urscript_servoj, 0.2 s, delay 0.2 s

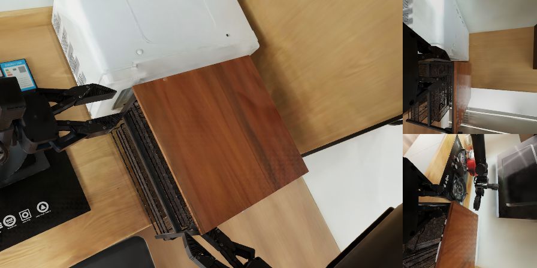R joints 79 -23 10 -127 10 -33 -6, 133 -108 225, 87 41 -27, 42 -91 1, 19. L joints -13 27 -26 -97 21 4 -61, 398 -38 251, 5 -99 -12, -100 -5 0, 38. Camera 197 153 817, 16 -51 -85, -36 -83 43
servoj([1.3718, -0.4064, 0.1809, -2.2114, 0.1749, -0.5785, -0.1040]) # right
rq_move(208) # right
servoj([-0.2195, 0.4737, -0.4546, -1.6939, 0.3738, 0.0781, -1.0600]) # left
rq_move(161) # left

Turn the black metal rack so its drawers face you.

servoj([1.3670, -0.4051, 0.1835, -2.2056, 0.1761, -0.5823, -0.1041]) # right
rq_move(205) # right
servoj([-0.2165, 0.4928, -0.4446, -1.7074, 0.3782, 0.0942, -1.0610]) # left
rq_move(159) # left
